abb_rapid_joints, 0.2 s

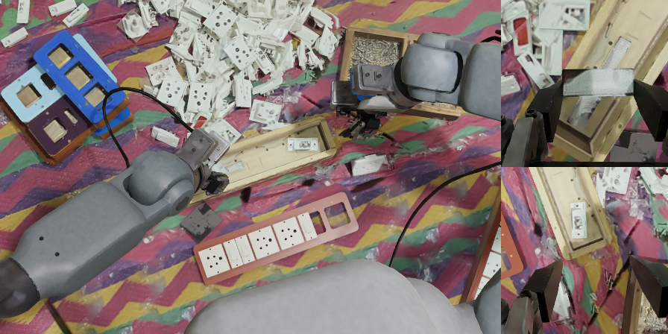R joints -3 31 -75 91 36 -22 -27, 383 -226 143, 9 33 -94, 97 -26 0, 61. L joints 25 -57 57 -86 -55 43 -11, 375 22 68, 20 -28 -94, -82 -58 0, 57. Camera 100 25 1450, 18 -5 -98, -27 -96 0
T_ROB_R: MoveAbsJ [-2.9,31.2,-74.9,91.1,35.6,-22.1,-27.1], vmax, fine, tool0;
T_ROB_R: g_MoveTo 61.5;
T_ROB_L: MoveAbsJ [25.2,-57.4,57.1,-86.3,-55.1,43.3,-11.2], vmax, fine, tool0;
T_ROB_L: g_MoveTo 56.9;

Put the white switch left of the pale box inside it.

T_ROB_R: g_MoveTo 62.3;
T_ROB_L: MoveAbsJ [27.4,-61.6,55.8,-86.0,-66.6,42.6,-25.8], vmax, fine, tool0;
T_ROB_L: g_MoveTo 16.4;
